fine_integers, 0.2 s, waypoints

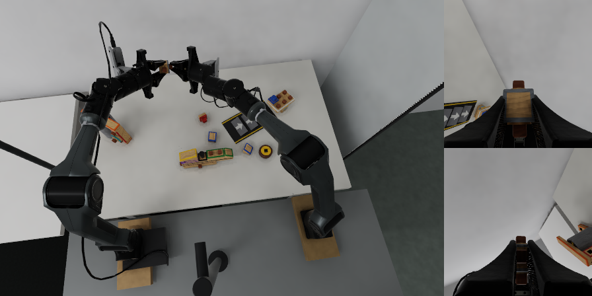R 500 106 276, 54 82 -21, -47 8 -88, 16. L 491 147 285, 69 -58 -43, 47 -9 88, 31. Camera -46 -5 908, 37 -2 -93, -9 -100 -2
49990,10588,27565,-15500,8856,-938,1590,49083,14721,28462,17346,10778,4034,3088

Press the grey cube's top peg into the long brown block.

49990,10594,27548,-15504,8856,-938,3052,48994,14676,28650,17360,10760,4043,0
